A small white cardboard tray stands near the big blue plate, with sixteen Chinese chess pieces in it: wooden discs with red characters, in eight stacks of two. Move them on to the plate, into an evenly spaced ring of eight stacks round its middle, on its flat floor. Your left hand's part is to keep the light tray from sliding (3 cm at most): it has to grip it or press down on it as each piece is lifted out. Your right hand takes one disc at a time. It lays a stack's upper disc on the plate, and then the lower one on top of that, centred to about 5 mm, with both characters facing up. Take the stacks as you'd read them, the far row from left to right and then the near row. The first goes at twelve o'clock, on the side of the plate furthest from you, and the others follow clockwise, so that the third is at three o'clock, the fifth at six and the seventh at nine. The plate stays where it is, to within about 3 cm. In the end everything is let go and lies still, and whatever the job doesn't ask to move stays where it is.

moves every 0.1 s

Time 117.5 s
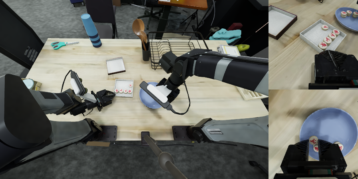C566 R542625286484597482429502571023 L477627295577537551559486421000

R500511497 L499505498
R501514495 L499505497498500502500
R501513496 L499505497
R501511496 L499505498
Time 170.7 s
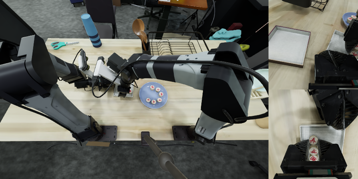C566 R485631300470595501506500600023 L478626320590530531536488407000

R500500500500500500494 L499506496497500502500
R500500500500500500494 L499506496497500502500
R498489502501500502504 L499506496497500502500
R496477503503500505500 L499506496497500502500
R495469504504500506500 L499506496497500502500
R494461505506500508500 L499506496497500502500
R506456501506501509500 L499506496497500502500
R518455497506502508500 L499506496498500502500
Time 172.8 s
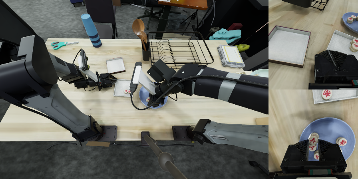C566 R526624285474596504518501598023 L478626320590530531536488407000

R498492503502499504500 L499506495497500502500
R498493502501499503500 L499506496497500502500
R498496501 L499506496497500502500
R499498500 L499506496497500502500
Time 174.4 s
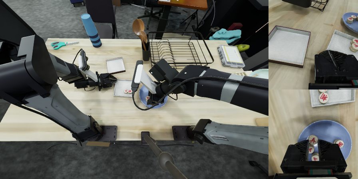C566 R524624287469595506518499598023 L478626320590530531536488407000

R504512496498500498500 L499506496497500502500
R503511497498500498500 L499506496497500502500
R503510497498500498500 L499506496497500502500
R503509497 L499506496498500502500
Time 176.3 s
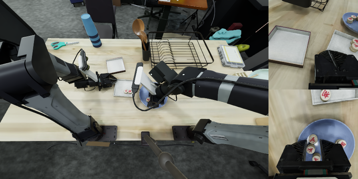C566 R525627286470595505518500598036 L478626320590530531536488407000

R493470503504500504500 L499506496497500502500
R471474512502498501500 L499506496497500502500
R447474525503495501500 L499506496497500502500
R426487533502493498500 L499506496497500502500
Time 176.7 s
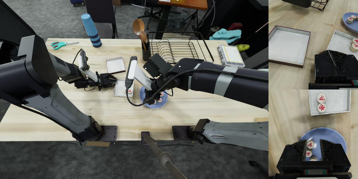C566 R519621290469595505515499599036 L478626320590530531536488407000

R422501531500493495500 L499506496497500502500
R431507528501494495500 L499506496497500502500
R442507524502496496500 L499506496498500502500
R465501516503498498500 L499506496498500502500
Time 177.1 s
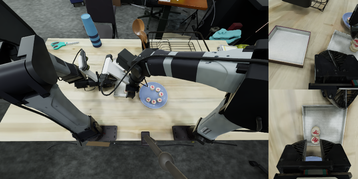C566 R496626299474597499506502600036 L478626320590530531536488407000

R480498510504500499500 L499506496497500502500
R491495504504501500500 L499506495497500502500
R492493504504501500500 L499506496497500502500
R492493503503500500500 L499506496497500502500
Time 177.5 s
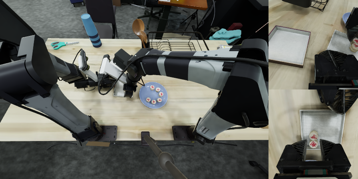C566 R494627300475597499506502600036 L478626320590530531536488407000

R491493503503500500500 L499506496497500502500
R491493503503500500500 L499506496497500502500
R492493502503500500500 L499506496497500502500
R494494501 L499506496497500502500
R498497501 L499506496498500502500
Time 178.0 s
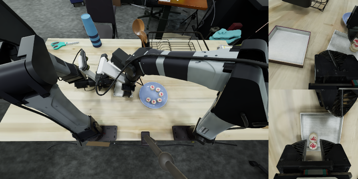C566 R492625300475597502505500600036 L478626320590530531536488407000

R499498502 L499506496498500502500
L499506496497500502500
L499506495497500502500
L499506496497500502500
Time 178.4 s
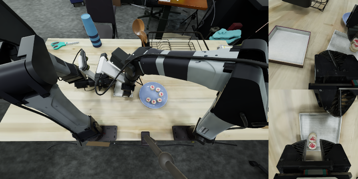C566 R492625301475597502506499600036 L478626320590530531536488407000

L499506496497500502500
R500503498 L499506496497500502500
R499505496499500499500 L499506496497500502500
R500508496 L499506496497500502500
R500511497498500498500 L499506496497500502500
R500510499 L499506496497500502500
R500508500 L499506496498500502500
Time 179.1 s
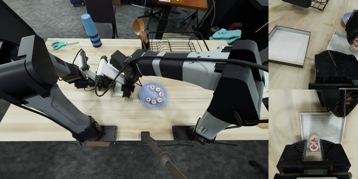C566 R492628300478597500506501600036 L478626320590530531536488407000

R499503500 L499506496498500502500
L499506496497500502500
L499506495497500502500
L499506496497500502500
L499506496497500502500
L499506496497500502500
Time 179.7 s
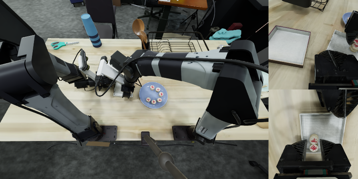C566 R492628300477597500506501600036 L478626320590530531536488407000

L499506496497500502500
L499506496497500502500
L499506496497500502500
L499506496497500502500
R501501499500500500480 L499506496498500502500
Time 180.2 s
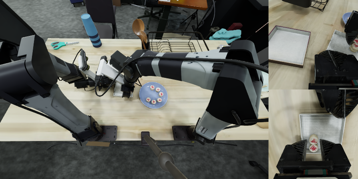C566 R491628300477597501506501600032 L478626320590530531536488407000

R501501499500500500480 L499506496498500502500
R501501499500500500490 L499506496497500502500
R502501498499500500494 L499506495497500502500
R502501498499500499494 L499506496497500502500
R502501498499500499494 L499506496497500502500
R500490500501500502504 L499506496497500502500
R498479501503500504500 L499506496497500502500
R497471502504500506500 L499506496497500502500
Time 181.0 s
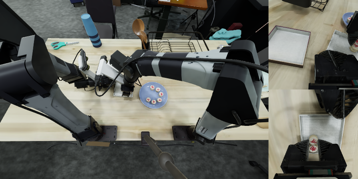C566 R491628300476597501506500600023 L478626320590530531536488407000

R496464503506500508500 L499506496497500502500
R508466500505508506500 L499506496497500502500
R520472498504516504500 L499506496498500502500
R539485495501530501500 L499506496498500502500
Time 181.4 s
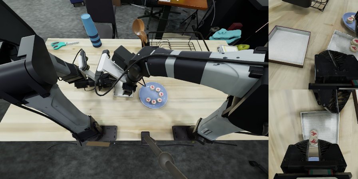C566 R493620299472596506511497599023 L478626320590530531536488407000

R553493495499542499500 L499506496497500502500
R563502494497550498500 L499506496497500502500
R565506496497554498500 L499506496497500502500
R556508502498548499500 L499506496497500502500
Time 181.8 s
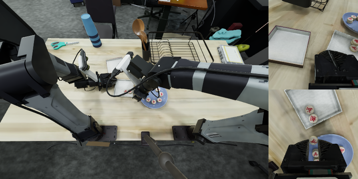C566 R510622293479597512549500587023 L478626320590530531536488407000

R546508505499541500500 L499506496497500502500
R527505508501527501500 L499506496497500502500
R516502508502517501500 L499506496497500502500
R507498509503509501500 L499506496497500502500
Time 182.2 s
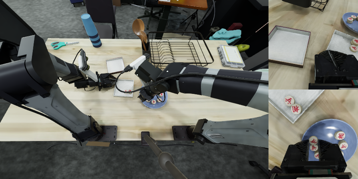C566 R521626292485598515574501567023 L478626320590530531536488407000

R506496508503506500500 L499506496497500502500
R506495509503504500500 L499506496498500502500
R505495509503503500500 L499506496498500502500
R505495508503503500500 L499506496497500502500
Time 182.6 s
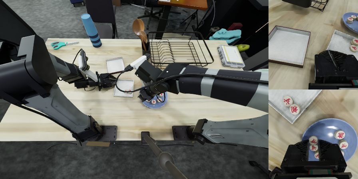C566 R521626292485598515575501566023 L478626320590530531536488407000

R505495508503503500500 L499506495497500502500
R504495507503502500500 L499506496497500502500
R503496505 L499506496497500502500
R501498503 L499506496497500502500
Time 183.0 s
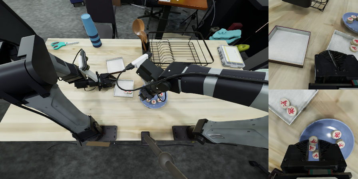C566 R522625294486597518577500564023 L478626320590530531536488407000

L499506496497500502500
L499506496497500502500
L499506496497500502500
R500501502 L499506496497500502500
R501502504 L499506496498500502500
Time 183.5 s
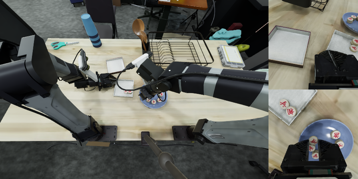C566 R522625295485597519577499564023 L478626320590530531536488407000

R501507503 L499506496498500502500
R500511501 L499506496497500502500
R501515498 L499506495497500502500
R503517497498499498500 L499506496497500502500
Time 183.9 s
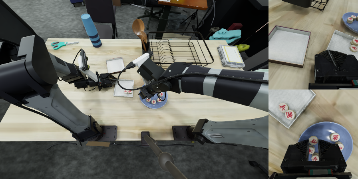C566 R521626296483596521578500563023 L478626320590530531536488407000

R503516496497499498500 L499506496497500502500
R503515495497499497500 L499506496497500502500
R503512496497498497500 L499506496497500502500
R502511496497498497500 L499506496497500502500
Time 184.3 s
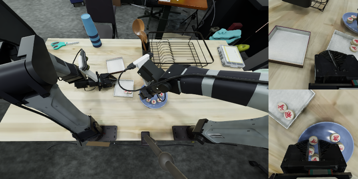C566 R522627296483596521578500563023 L478626320590530531536488407000

R502510496497498498500 L499506496497500502500
R502510496497499498500 L499506496497500502500
R501508496498499498500 L499506496498500502500
R500505497 L499506496498500502500
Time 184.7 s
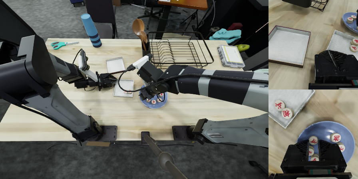C566 R523629296485597519578499563023 L478626320590530531536488407000

R499502498 L499506496497500502500
L499506495497500502500
L499506496497500502500
L499506496497500502500
L499506496497500502500
R499500499499499500514 L499506496497500502500
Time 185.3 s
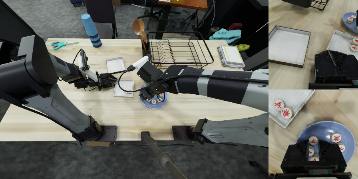C566 R523630296486597519577499563025 L478626320590530531536488407000

R499500500499500500511 L499506496497500502500
R499500499500500500506 L499506496497500502500
R498498500 L499506496497500502500
R499498500 L499506496498500502500
R499498501 L499506496498500502500
R499490501502500503500 L499506496497500502500
R498482502503500505500 L499506495497500502500
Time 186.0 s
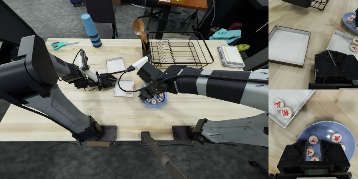C566 R523630296486597519577499564034 L478626320590530531536488407000

R498474502504500506500 L499506496497500502500
R498469501505500506500 L499506496497500502500
R488469502504492504500 L499506496497500502500
R478469505503485503500 L499506496497500502500
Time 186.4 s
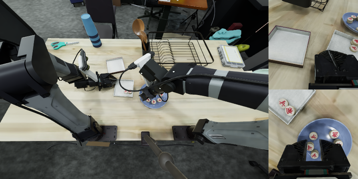C566 R523624295483596520577500564034 L478626320590530531536488407000

R457475511503471503500 L499506496497500502500
R441486511502459502500 L499506496497500502500
R435502507501451499500 L499506496498500502500
R434508503501446498500 L499506496498500502500
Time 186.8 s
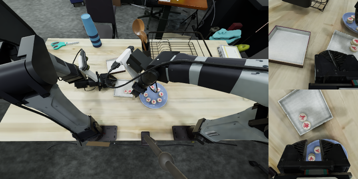C566 R509620300477596515553499585034 L478626320590530531536488407000

R443508502502453499500 L499506496497500502500
R452507502502460501500 L499506495497500502500
R470504500502473502500 L499506496497500502500
R482502499501484502500 L499506496497500502500
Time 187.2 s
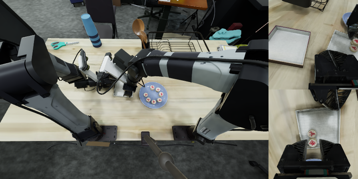C566 R495626301476597504514499599034 L478626320590530531536488407000

R489498498501491502500 L499506496497500502500
R490495499501495503500 L499506496497500502500
R490495500501496503500 L499506496497500502500
R490495500500497503500 L499506496497500502500
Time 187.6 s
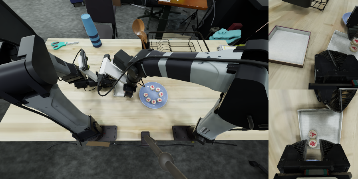C566 R495626300476597504509499600034 L478626320590530531536488407000

R490495500500498503500 L499506496497500502500
R490495500500498502500 L499506496497500502500
R492495500 L499506496498500502500
R495498499 L499506496498500502500
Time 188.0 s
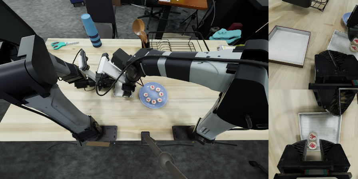C566 R492625301474596504508498600034 L478626320590530531536488407000

L499506496497500502500
L499506495497500502500
L499506496497500502500
L499506496497500502500
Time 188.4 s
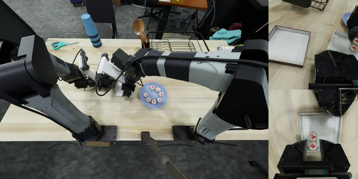C566 R492625300474596503507499600034 L478626320590530531536488407000

L499506496497500502500
L499506496497500502500
R500504499 L499506496497500502500
R499508497499500499500 L499506496497500502500
R499513498 L499506496498500502500
R499517499498500498500 L499506496498500502500
R500514500 L499506496497500502500
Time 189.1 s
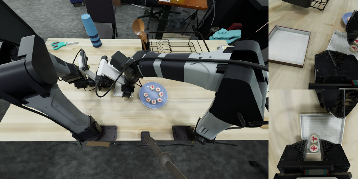C566 R492629300476597501507500600034 L478626320590530531536488407000

R500511500 L499506495497500502500
R500505501 L499506496497500502500
R499503501 L499506496497500502500
R500503500 L499506496497500502500
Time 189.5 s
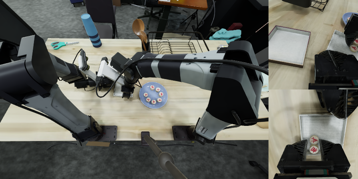C566 R491630300476597501507501600034 L478626320590530531536488407000

R501503500 L499506496497500502500
R501503500 L499506496497500502500
R501503500 L499506496497500502500
R502503499 L499506496497500502500
R503503499 L499506496498500502500
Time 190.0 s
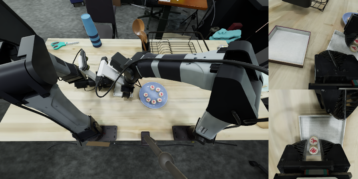C566 R491630300475597501507500600034 L478626320590530531536488407000

R503504498 L499506496498500502500
R503504498 L499506496497500502500
R504503498 L499506495497500502500
R503502499 L499506496497500502500
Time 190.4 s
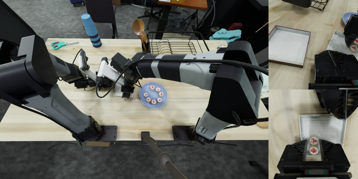C566 R491631300476597501507500600034 L478626320590530531536488407000

R502501499 L499506496497500502500
L499506496497500502500
L499506496497500502500
L499506496497500502500
L499506496497500502500
R500499501500501499483 L499506496498500502500
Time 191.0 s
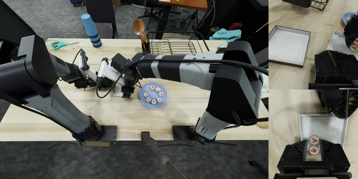C566 R491631300476597501507501600030 L478626320590530531536488407000

R500500501500501499483 L499506496498500502500
R500499501500501499491 L499506496497500502500
R500499501500501500494 L499506495497500502500
R499499501500500500494 L499506496497500502500
R499499501500500500494 L499506496497500502500
R497488503502500502504 L499506496497500502500
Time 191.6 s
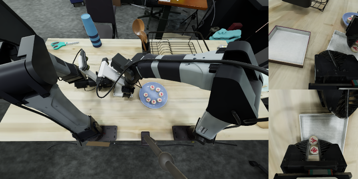C566 R492631299476597501507501600023 L478626320590530531536488407000

R495478504504500505500 L499506496497500502500
R493469506506500507500 L499506496497500502500
R492461507507500509500 L499506496497500502500
R501457506507508509500 L499506496497500502500
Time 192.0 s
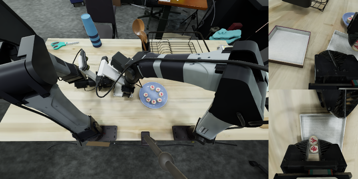C566 R491627300474597502507499600023 L478626320590530531536488407000

R512457504507515508500 L499506496498500502500
R536468499504529503500 L499506496498500502500
R554479496502540500500 L499506496497500502500
R565494495499549497500 L499506495497500502500
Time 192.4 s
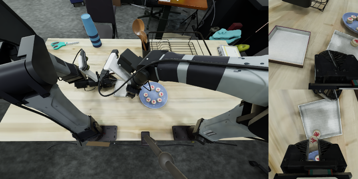C566 R501620296474596510532499595023 L478626320590530531536488407000

R570503496497554497500 L499506496497500502500
R562508500497548498500 L499506496497500502500
R552509502498541498500 L499506496497500502500
R531505504501527500500 L499506496497500502500
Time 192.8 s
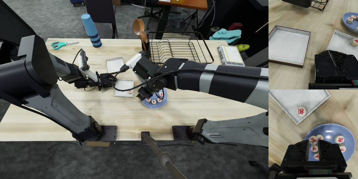C566 R519624293484598513569501572023 L478626320590530531536488407000

R517502506503516501500 L499506496497500502500
R509498507504509501500 L499506496497500502500
R506495508504505501500 L499506496497500502500
R506494508505504501500 L499506496497500502500
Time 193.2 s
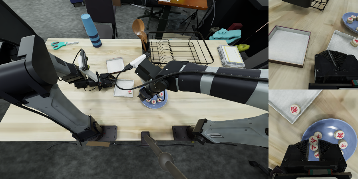C566 R521625293486598514575502566023 L478626320590530531536488407000

R506494508505503501500 L499506496498500502500
R506494508505503501500 L499506496498500502500
R505494508505502501500 L499506496497500502500
R504494507504502500500 L499506495497500502500
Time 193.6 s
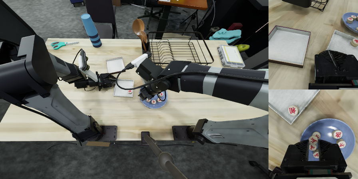C566 R521624294485598516576501565023 L478626320590530531536488407000

R503497504 L499506496497500502500
R502499502 L499506496497500502500
L499506496497500502500
L499506496497500502500
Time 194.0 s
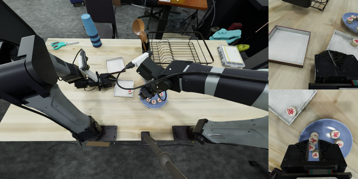C566 R522624295486597518577499564023 L478626320590530531536488407000

L499506496497500502500
L499506496497500502500
R500501502 L499506496498500502500
R501502504 L499506496498500502500
R501505503 L499506496497500502500
R499508502 L499506495497500502500
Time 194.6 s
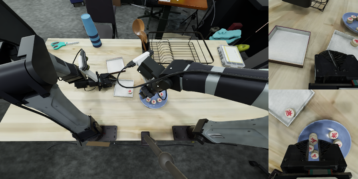C566 R523624296485597519578499563023 L478626320590530531536488407000

R499511499 L499506496497500502500
R500512498 L499506496497500502500
R501512498 L499506496497500502500
R501511498 L499506496497500502500
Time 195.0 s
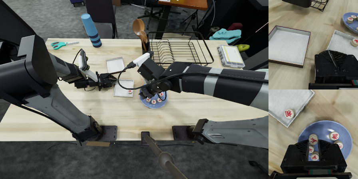C566 R522625296484597520578500563023 L478626320590530531536488407000

R500509498 L499506496497500502500
R500508498498498499500 L499506496497500502500
R500508498498498499500 L499506496497500502500
R501508498498498498500 L499506496498500502500
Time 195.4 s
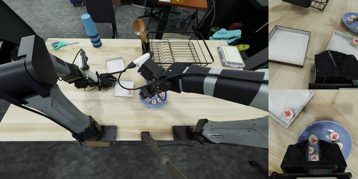C566 R522626296484597520578500562023 L478626320590530531536488407000

R500507498498498498500 L499506496498500502500
R499506498498498499500 L499506496497500502500
R499504498 L499506496497500502500
R499501499 L499506496497500502500
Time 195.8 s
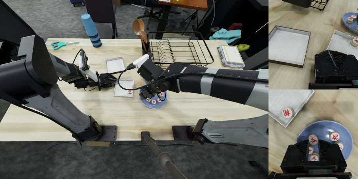C566 R523627296486597519577499564023 L478626320590530531536488407000

R498501499 L499506496497500502500
R499501499 L499506496497500502500
L499506496497500502500
L499506496497500502500
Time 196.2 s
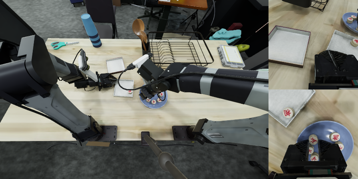C566 R523627296485597518577500564023 L478626320590530531536488407000

L499506496497500502500
R500500500500500500514 L499506496498500502500
R500500500500500500514 L499506496498500502500
R500500500500500500509 L499506496497500502500
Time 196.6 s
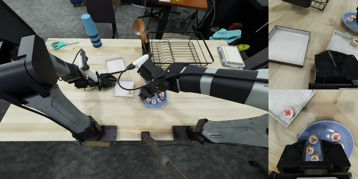C566 R522627296485597518577500564036 L478626320590530531536488407000

L499506495497500502500
L499506496497500502500
L499506496497500502500
R499492500502500502500 L499506496497500502500
R499483501504500504500 L499506496497500502500
R497475501504499504500 L499506496497500502500
R496468502504498504500 L499506496497500502500
